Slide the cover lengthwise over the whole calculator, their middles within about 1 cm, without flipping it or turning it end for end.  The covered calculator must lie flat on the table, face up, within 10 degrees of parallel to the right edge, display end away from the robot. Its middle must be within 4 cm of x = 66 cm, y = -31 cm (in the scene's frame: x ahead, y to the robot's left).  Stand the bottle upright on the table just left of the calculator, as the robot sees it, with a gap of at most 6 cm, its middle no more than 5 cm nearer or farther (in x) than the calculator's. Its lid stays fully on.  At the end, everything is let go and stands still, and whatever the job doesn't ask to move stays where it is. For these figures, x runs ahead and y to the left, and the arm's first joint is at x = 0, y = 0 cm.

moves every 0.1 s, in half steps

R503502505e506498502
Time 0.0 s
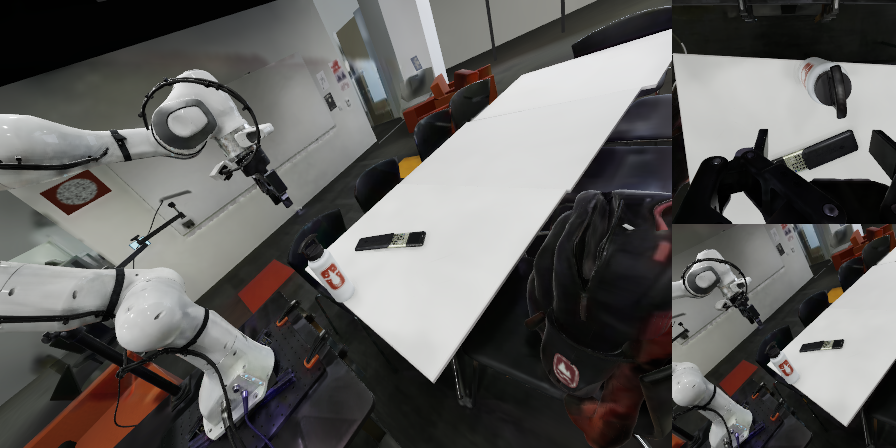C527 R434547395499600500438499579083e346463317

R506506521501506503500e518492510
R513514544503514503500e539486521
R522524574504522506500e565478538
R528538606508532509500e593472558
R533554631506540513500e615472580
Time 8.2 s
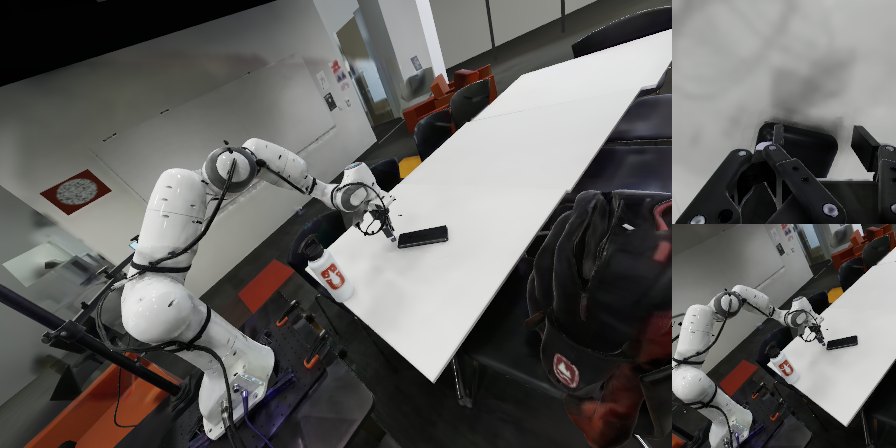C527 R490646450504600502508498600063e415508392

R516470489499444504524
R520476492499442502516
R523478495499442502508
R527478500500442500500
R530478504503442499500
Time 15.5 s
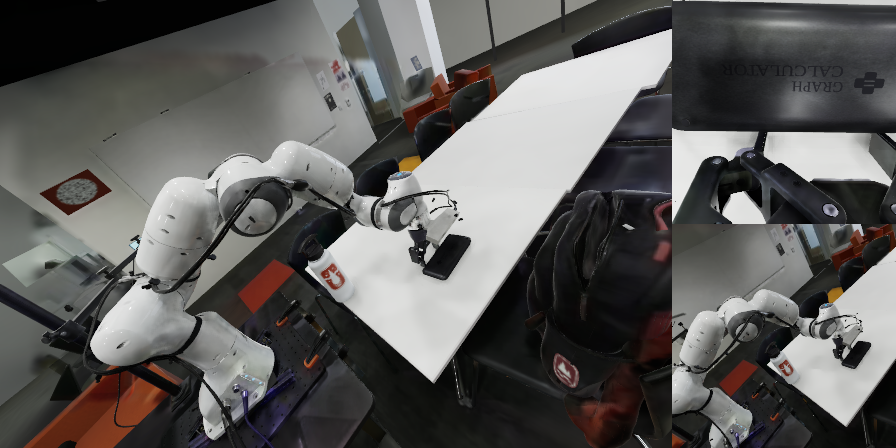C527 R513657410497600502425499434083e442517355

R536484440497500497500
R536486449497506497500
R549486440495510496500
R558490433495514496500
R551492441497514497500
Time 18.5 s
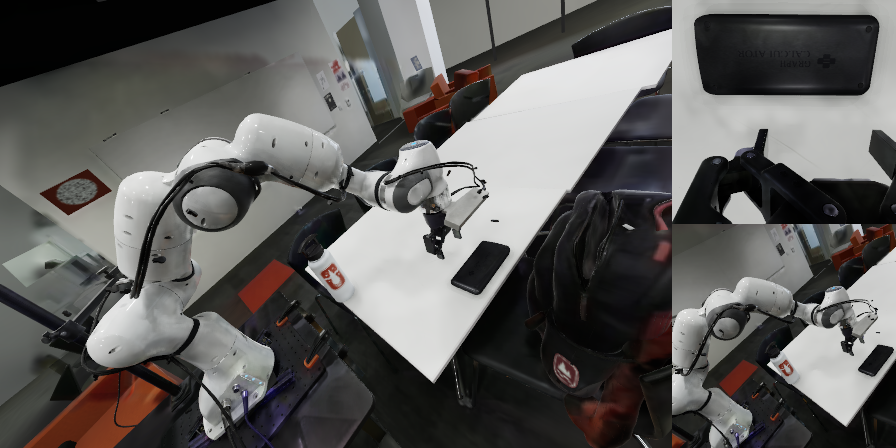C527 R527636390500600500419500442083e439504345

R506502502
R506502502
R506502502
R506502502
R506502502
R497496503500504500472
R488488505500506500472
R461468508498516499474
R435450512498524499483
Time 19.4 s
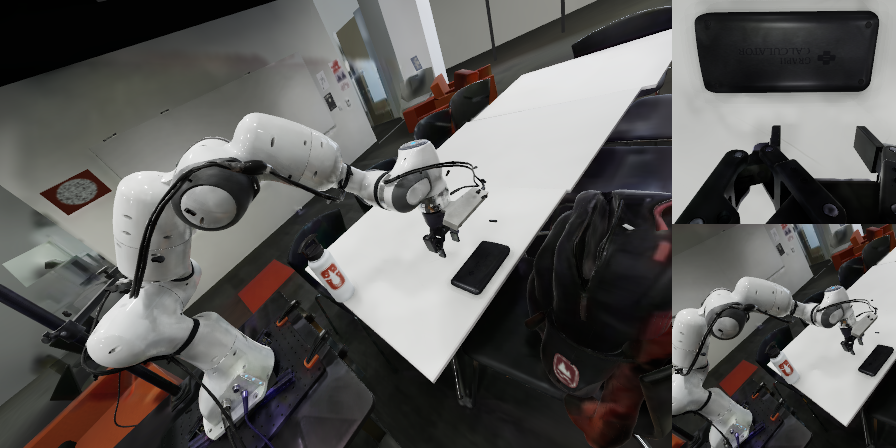C527 R525635391500600501417500444058e438502346

R403426515498536499492
R377408515496542501500
R362396510496546501500
R356390508496548501500
R353390505494550498500
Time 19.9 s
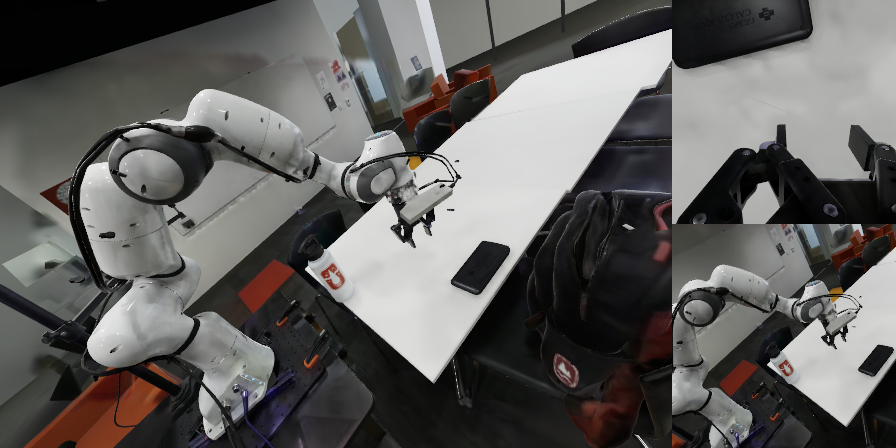C527 R508620397498600502406499466054e425486347

R354392503494550498500
R354394503494550498500
R358396504495550496500
R360396503495550496500
R360396503495550496500
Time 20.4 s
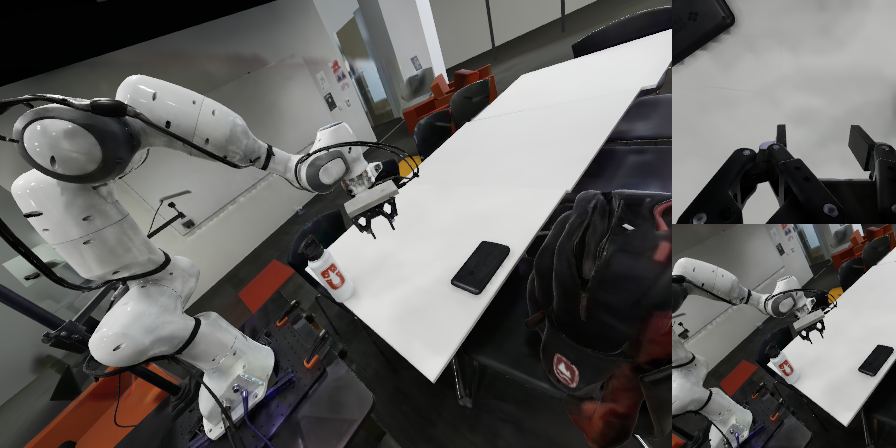C527 R484602401499600502400499495054e404469347

R360394503494550498500
R360392503494550498500
R362392503494550498500
R362392503494550498500
R360398505494550498500
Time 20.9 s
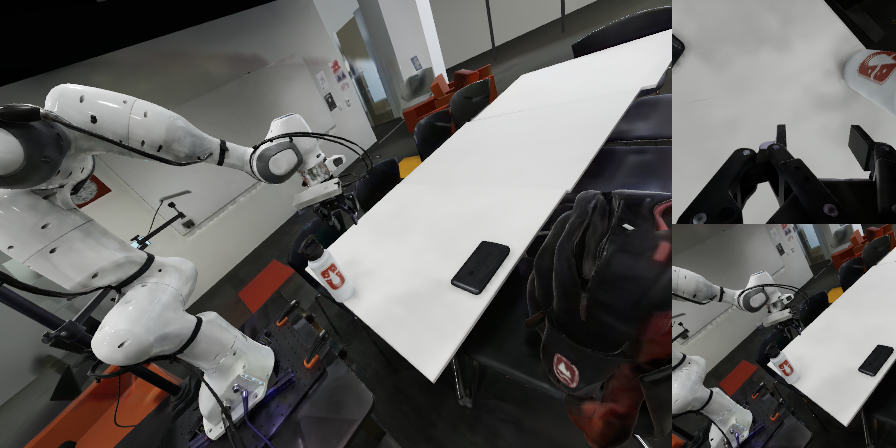C527 R461585405498600501403498524054e377460345

R360402505495550496500
R368424505495546496500
R379444503495542496500
R392462501497538497500
R420474499497530497500
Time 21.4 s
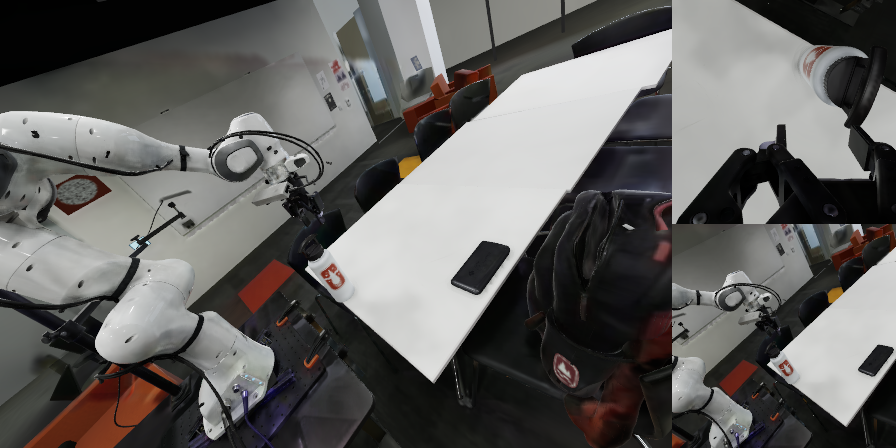C527 R440574408498600501412498547054e354460340

R433484499497524497500
R441490500497522497500
R444494503496520499500
R449494502496516499500
R454492504496514499500
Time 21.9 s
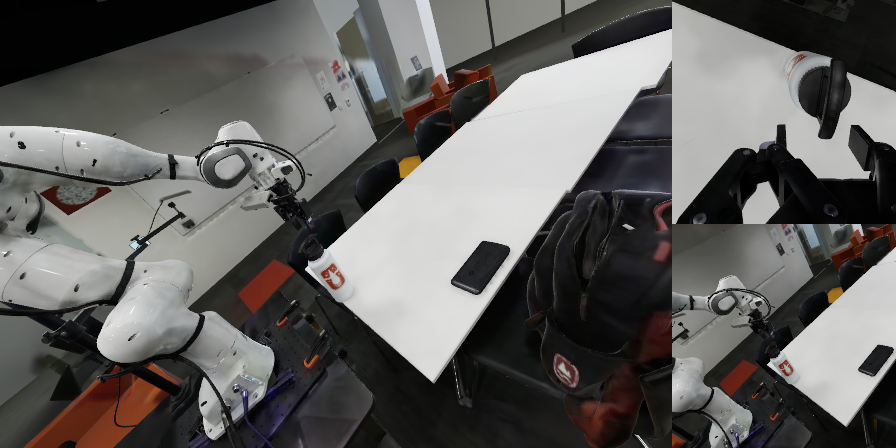C527 R431574408499600501417499556054e347461338

R461490504498512499500
R470488503498510499500
R472490501498510499500
R472490503496510499500
R469492505496510499500
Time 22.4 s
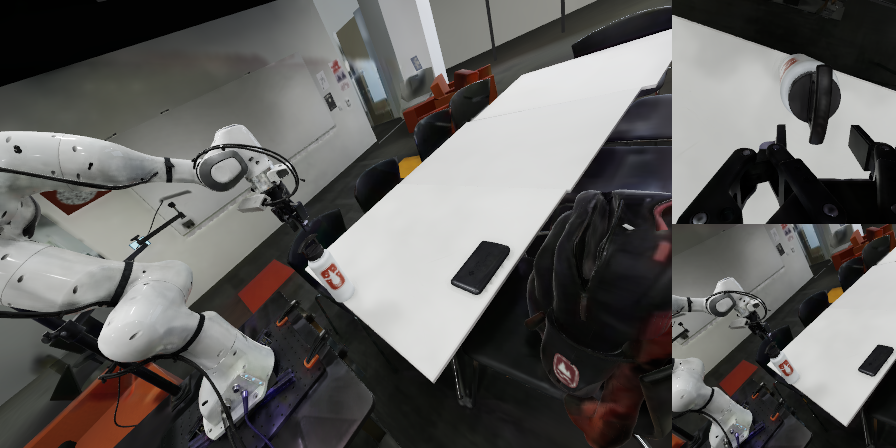C527 R428575408499600501420498560054e344462337

R469492505496508499500
R473490504499506497500
R479490501
R483488501
R487488502
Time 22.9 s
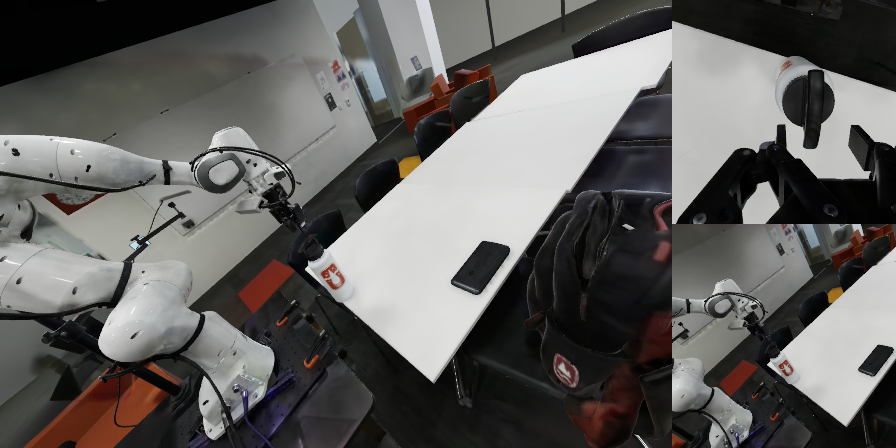C527 R426575408499600501421499561054e342462336

R488488505
R488490505
R488490505
R491492501
R496496499
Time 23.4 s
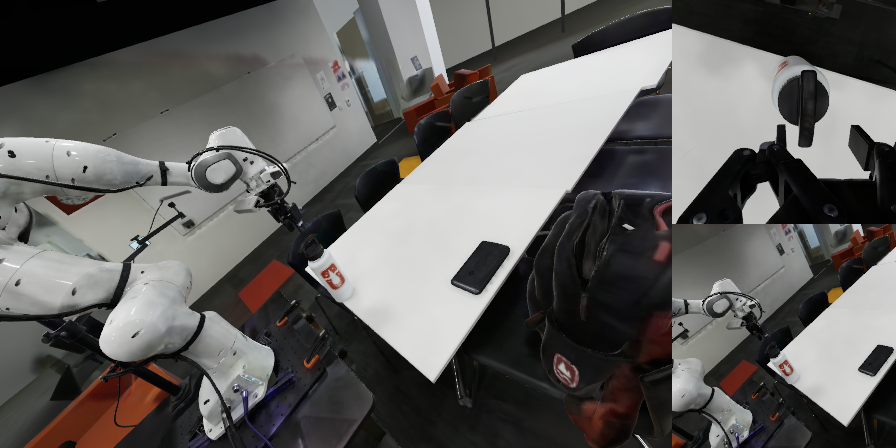C527 R424574409500600501422499563054e341463335

hold
hold
hold
hold
R503510499497502501490
R503518499497504501490
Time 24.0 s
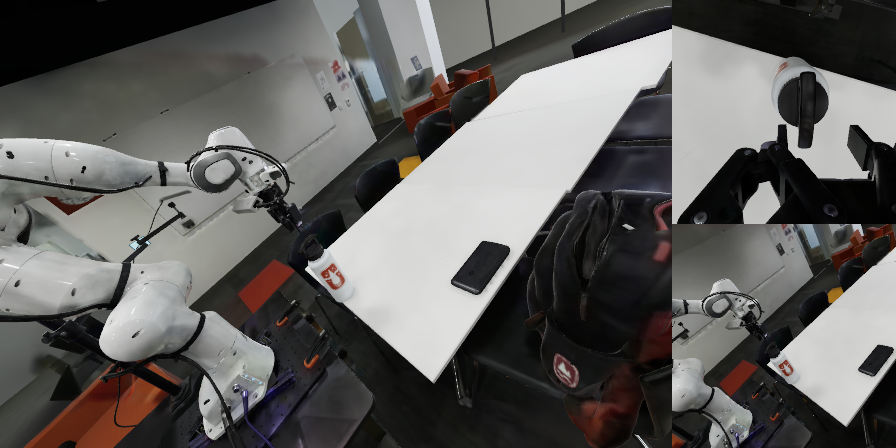C527 R424574409500600500422500563048e341463335

R503538499497508501492
R506556500498512499500
R510562503501510498496
R513564504501508498500
R513558506
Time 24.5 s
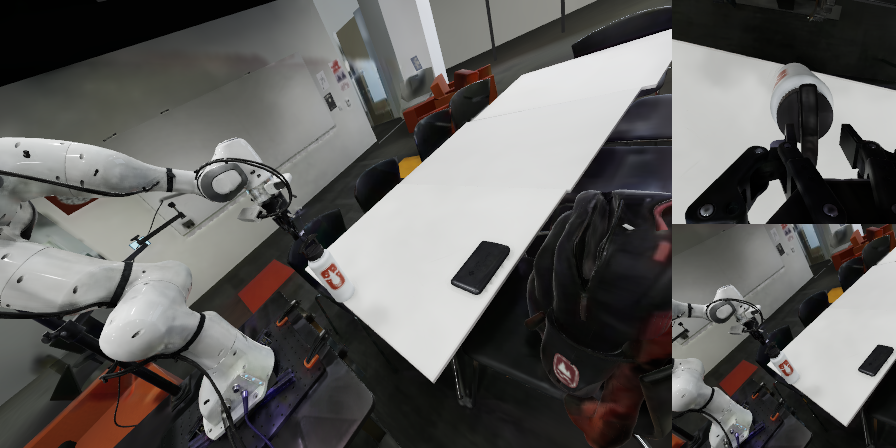C527 R423582408499600499426500567040e344462337

R515554507
R514546509
R515542507
R515530507501500498460
R515520507501500498460
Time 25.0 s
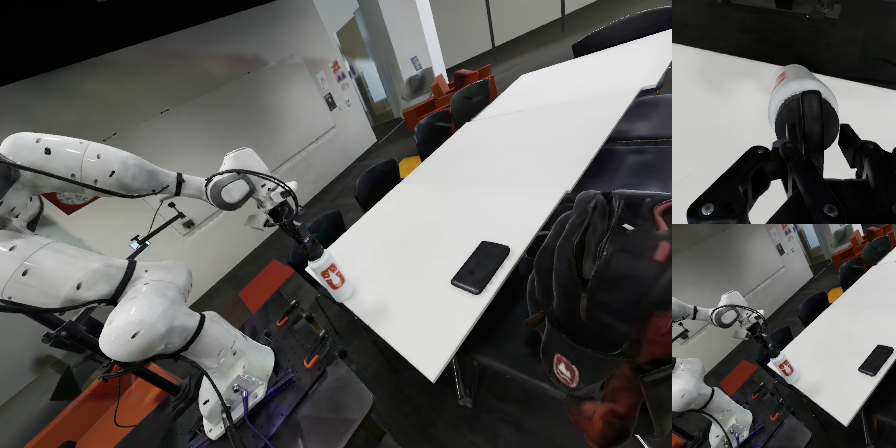C527 R422588408499600499427499568033e349461339

R515512507501498498462
R515508505501498498471
R513506506501498498480
R513506506501498498482
R512506508501498498482
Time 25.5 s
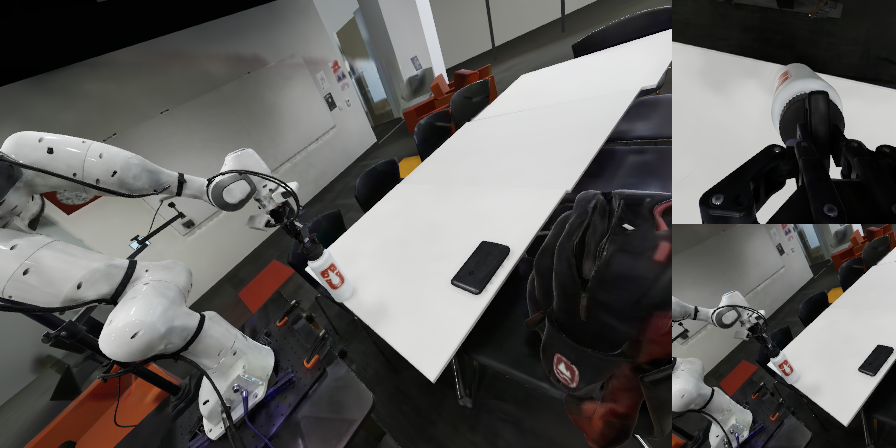C527 R423589408499600499427500568018e349460340

R508506507503500499482
R504506508
R503506505
R501506504
R501508504
R501498503
R499490502
R499470502
R499448502
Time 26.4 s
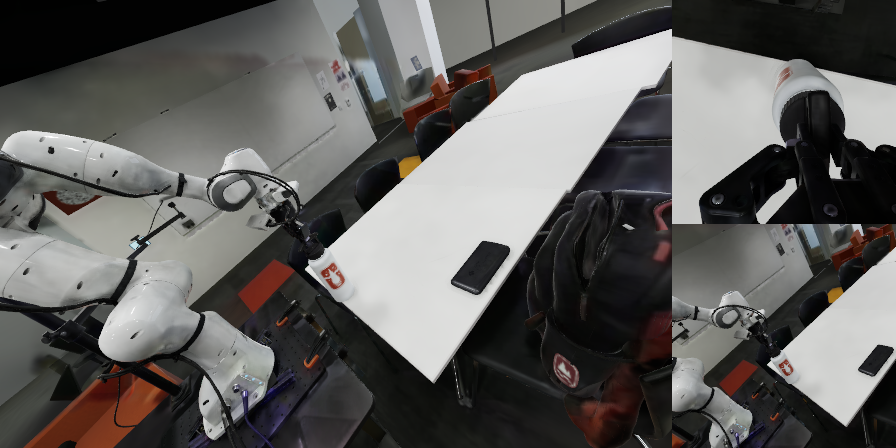C527 R424589408500600500427500568018e349460340

R499440502
R501432503
R503438503
R501446503
R499454502
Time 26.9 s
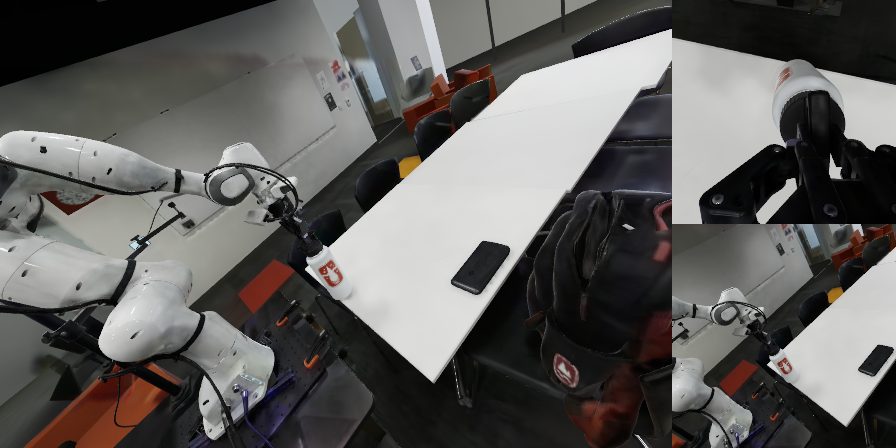C527 R425585409499600499427500569018e348461339

R497458501
R497460501
R497464501
R498476499
R496488499
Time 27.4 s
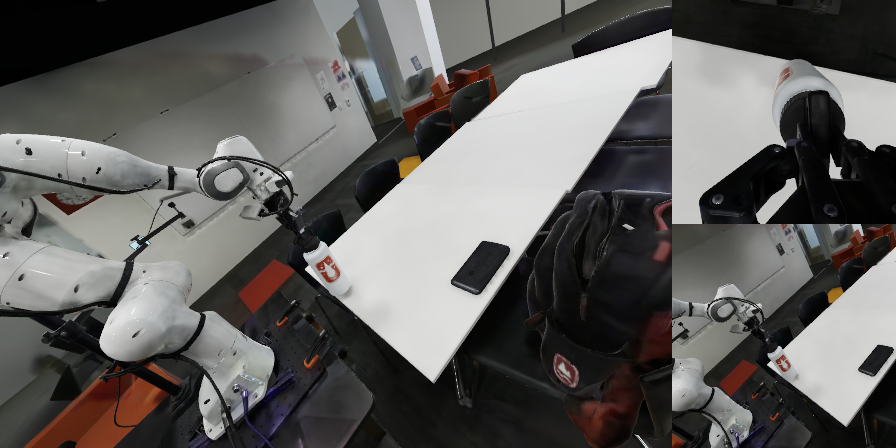C527 R425580409500600500427500569018e345461337

hold
R499506497
R501508498
R501508498
R501508498
R500508500
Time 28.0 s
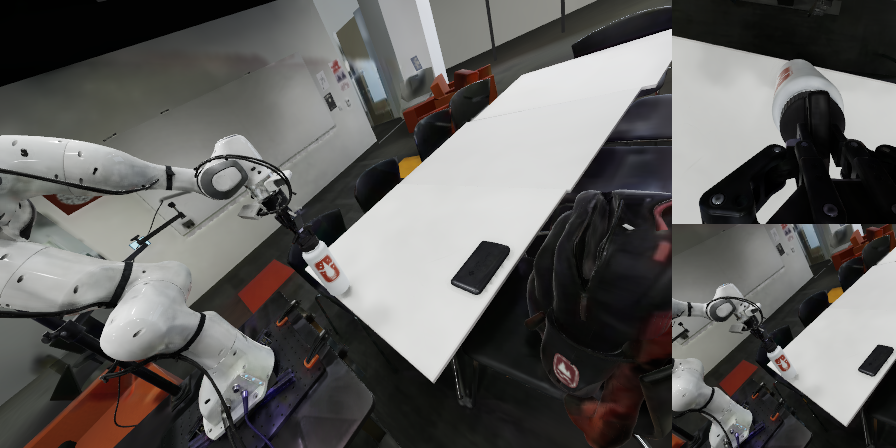C527 R424579409500600500427500568018e344462336

R500508500
R501506503
R501504503
R503502503
R503500503
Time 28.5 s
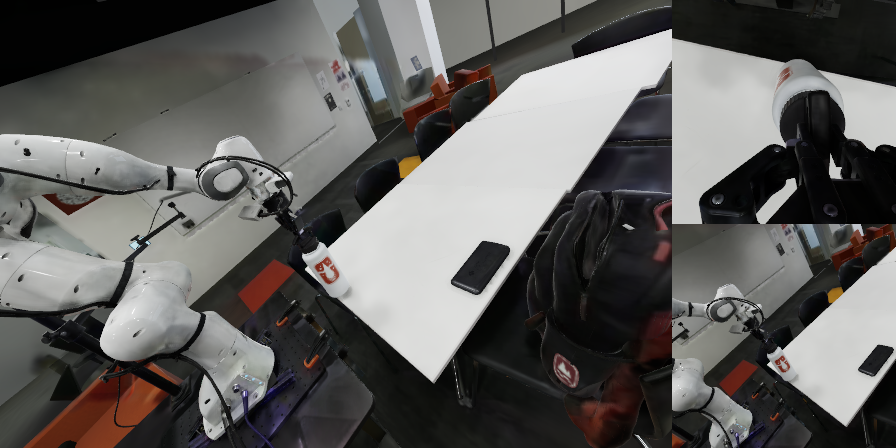C527 R424580408499600500427500568018e345461336

R505498504
R505498504
R503498503
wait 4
R508500501
R517500499
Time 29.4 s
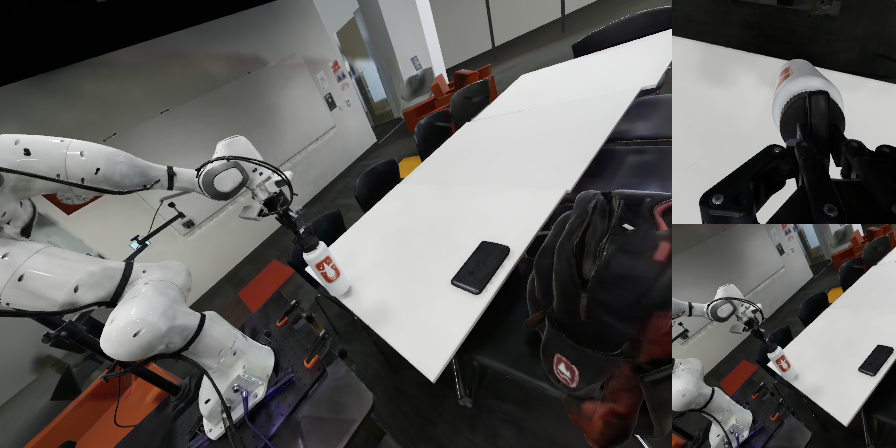C527 R425580409500600500427500568018e345461337

R539500498
R560500496
R583498498
R599498501
R594500503
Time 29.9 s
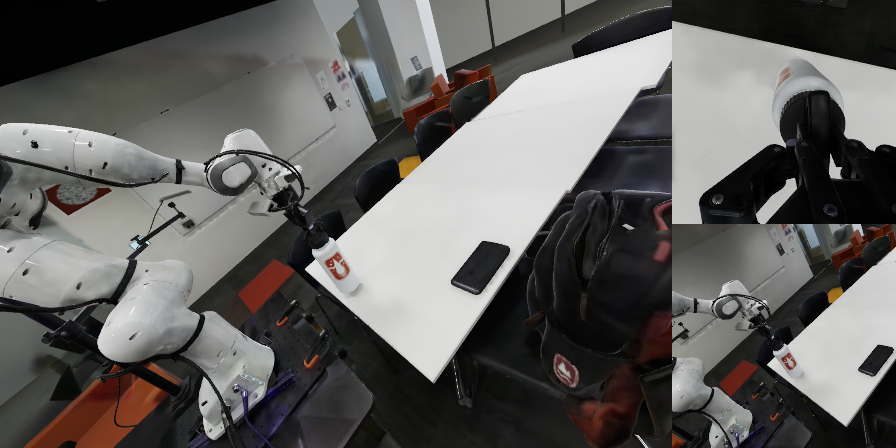C527 R436579407501600501427500568018e352460339

R597502504
R597502506
R601502506
R573502507
R576502506
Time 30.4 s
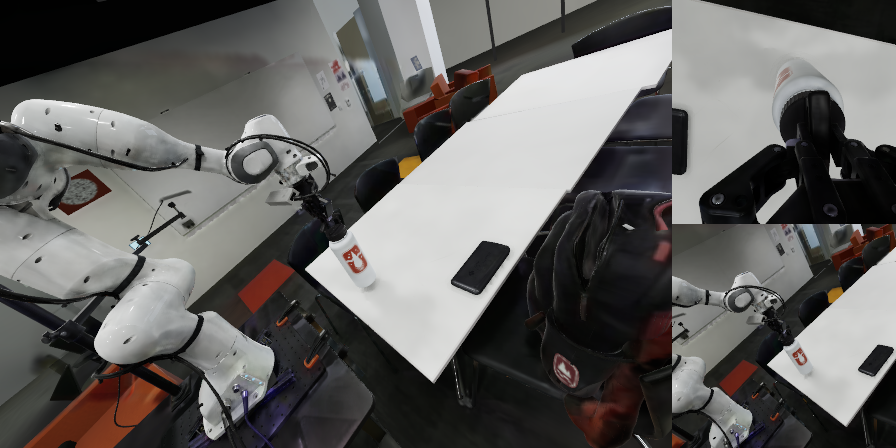C527 R452580406500600501427500569018e366459343

R580502505
R593500505
R572500505
R577502504
R579502503
